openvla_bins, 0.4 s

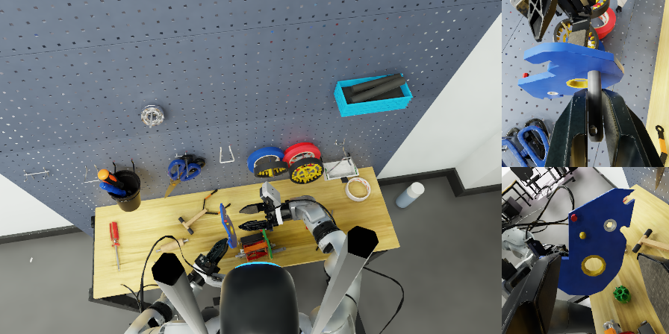R -21 139 957, -98 18 13, 1 -54 84, 57. L -71 208 978, 61 -76 21, 30 47 83, 10. Camera 1128, 1 -43 -90

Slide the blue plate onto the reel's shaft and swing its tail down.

137 142 142 154 141 101 145 117 161 147 89 116 134 0
